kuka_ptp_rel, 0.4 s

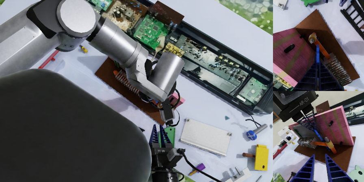R joints 19 -36 40 -82 -7 -40 -58, 207 -128 117, 78 59 -20, 45 -76 -47, 25. L joints -85 13 -96 -74 -102 -61 -47, 304 -53 124, -2 -3 -100, -77 64 0, 6. Camera 145 -71 989, 15 10 -98, 54 -84 0

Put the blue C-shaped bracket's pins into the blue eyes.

R: GRIP(25.9)
L: PTP_REL {A1 0.37, A2 -0.47, A3 -0.14, A4 0.94, A5 0.01, A6 0.16, A7 0.43}
L: GRIP(0.0)
